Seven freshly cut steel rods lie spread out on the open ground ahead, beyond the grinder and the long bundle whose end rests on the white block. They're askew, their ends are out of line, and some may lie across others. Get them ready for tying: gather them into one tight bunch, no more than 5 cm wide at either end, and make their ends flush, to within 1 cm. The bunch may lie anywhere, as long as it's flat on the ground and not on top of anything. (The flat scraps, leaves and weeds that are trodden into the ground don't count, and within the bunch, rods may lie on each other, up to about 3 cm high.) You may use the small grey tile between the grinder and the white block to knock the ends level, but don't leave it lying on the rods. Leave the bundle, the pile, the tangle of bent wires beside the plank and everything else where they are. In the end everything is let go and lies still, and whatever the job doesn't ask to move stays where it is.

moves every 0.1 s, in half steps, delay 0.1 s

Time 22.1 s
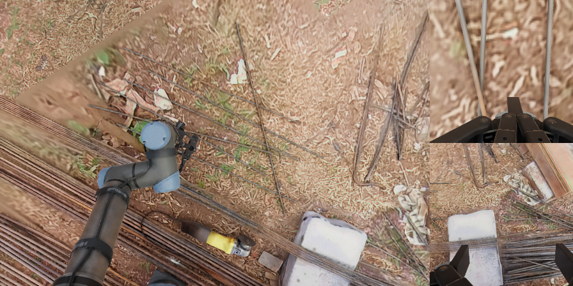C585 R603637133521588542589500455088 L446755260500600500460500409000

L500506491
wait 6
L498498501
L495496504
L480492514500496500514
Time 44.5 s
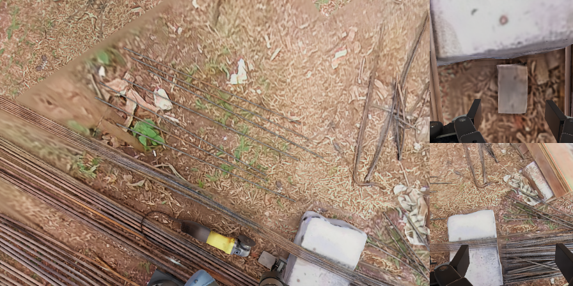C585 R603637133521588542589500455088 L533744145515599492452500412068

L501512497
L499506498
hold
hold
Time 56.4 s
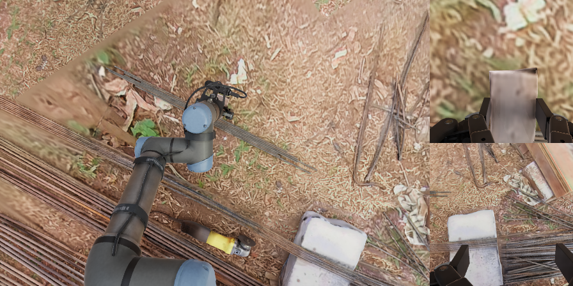C585 R603637133521588542589500455088 L489752287513596525595496468049

L628496410479444497490
L626498411478444495490
L628498410478442495490
L627496412480442494490
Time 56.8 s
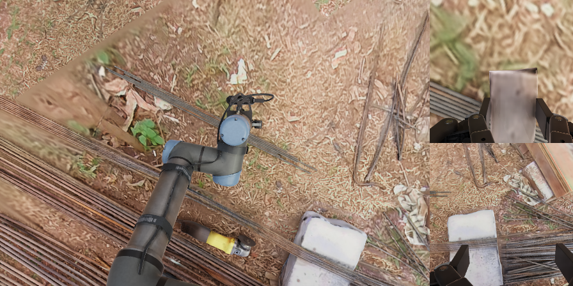C585 R603637133521588542589500455088 L512752271509599515599491504049

L628496412480440494490
L628496412480440494490
L630496411478440495490
L629498409478442495490
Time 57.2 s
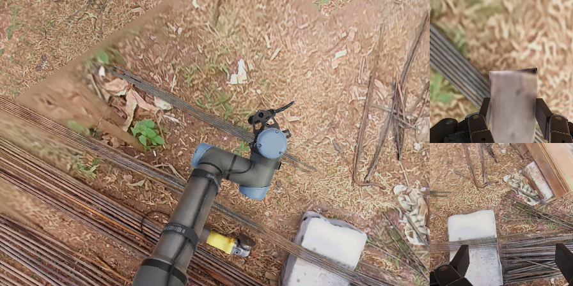C585 R603637133521588542589500455088 L535751255508600505590491542049

L628502410477442493490
L628502410479444493490
L627502412480446494490
L626502411482450495490
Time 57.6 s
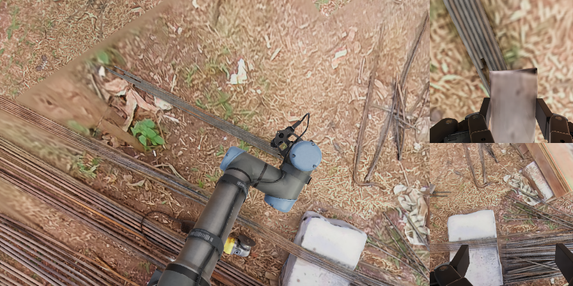C585 R603637133521588542589500455088 L559751239513599495569495572049

L618506417485458496490
L611508422488466494490
L590510439492478497490
L573510449496484495490
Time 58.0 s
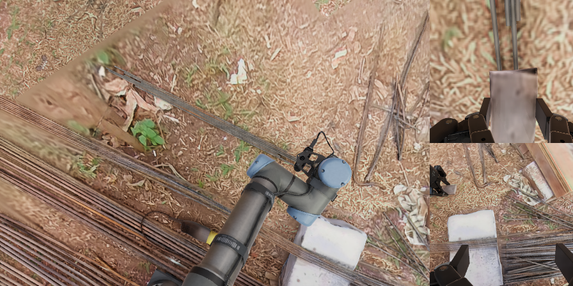C585 R603637133521588542589500455088 L579753225517598490550500586049

L545508469499492498490
L527504478
L509504491
L503500496
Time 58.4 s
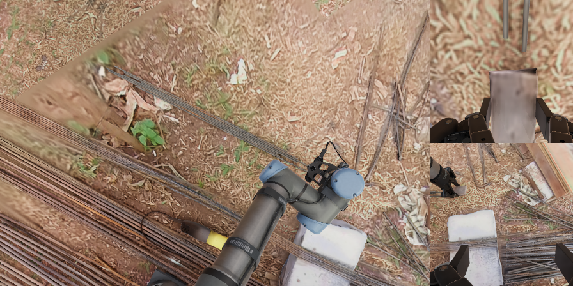C585 R603637133521588542589500455088 L585754220518598490547500588049

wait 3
L500502500500498500490
L501504502
L503510505499498498490
L503518507496498497490
